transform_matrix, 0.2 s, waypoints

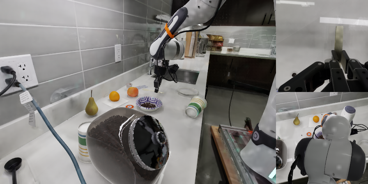R 456 -363 49, 8 0 -100, 12 99 1, 13. Camera 358 486 400, 23 -89 -40, -96 -27 3
matrix: -0.989 0.121 0.080 0.456 0.121 0.993 0.003 -0.363 -0.079 0.012 -0.997 0.049; gripper: 0.013

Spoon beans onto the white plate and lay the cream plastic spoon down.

matrix: -0.991 0.097 -0.090 0.426 0.097 0.995 0.008 -0.328 0.090 -0.001 -0.996 0.102; gripper: 0.000
